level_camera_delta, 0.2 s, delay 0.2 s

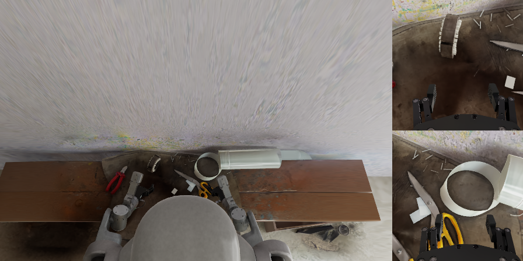R 118 1189 288, -31 59 74, 92 0 39, 59. L -234 1176 279, 19 70 69, 96 1 -28, 69. Camera 1339, 2 90 44, 100 -2 0

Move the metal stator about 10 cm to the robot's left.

R440526487499483499493 L503508544492509503494
